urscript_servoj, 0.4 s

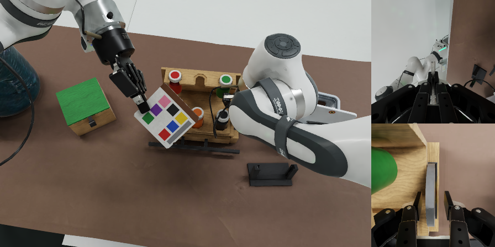R joints 25 17 1 -111 -3 135 28, 576 -110 87, 12 4 -99, 3 -100 -4, 35. L joints -15 13 2 -91 -46 63 -117, 418 138 327, -70 -54 -47, 60 -8 -80, 7. Camera 181 24 777, 42 4 -91, 13 -99 1
servoj([0.4381, 0.2996, 0.0259, -1.9292, -0.0468, 2.3645, 0.4919]) # right
rq_move(152) # right
servoj([-0.2554, 0.2334, 0.0394, -1.5961, -0.8105, 1.0920, -2.0382]) # left
rq_move(236) # left

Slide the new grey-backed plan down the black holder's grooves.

servoj([0.4101, 0.2058, 0.0465, -1.8812, 0.0590, 2.2153, 0.3435]) # right
rq_move(151) # right
servoj([-0.2556, 0.2334, 0.0394, -1.5961, -0.8105, 1.0929, -2.0382]) # left
rq_move(255) # left
